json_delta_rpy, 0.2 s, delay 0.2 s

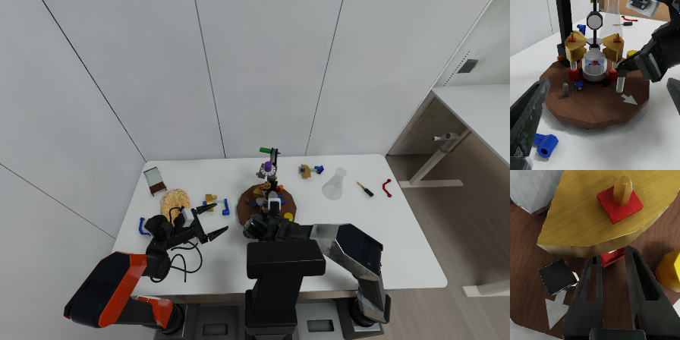R 299 -41 67, 79 -6 -61, -7 -100 2, 18. L 256 146 164, 45 -89 -5, -89 -45 1, 91. Camera -75 21 831, 62 0 -79, -3 -100 -2

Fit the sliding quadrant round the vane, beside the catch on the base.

{"right": {"position": {"x": -6.7, "y": 0.3, "z": 2.6}, "grip": 0.18}, "left": {"grip": 1.00}}
